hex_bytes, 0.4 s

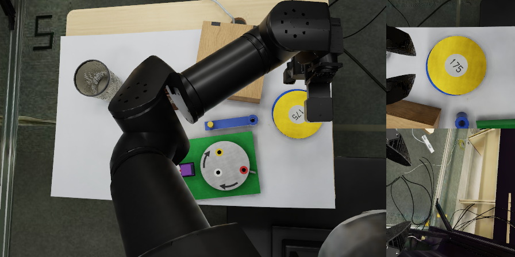R 560 670 323, -20 57 80, 97 0 24, 92. L 137 803 201, 0 100 0, -100 0 1, 31. Camera 865, -17 98 10, 99 17 0

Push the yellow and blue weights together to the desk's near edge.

8008008008008008000007E181899B800800800A64
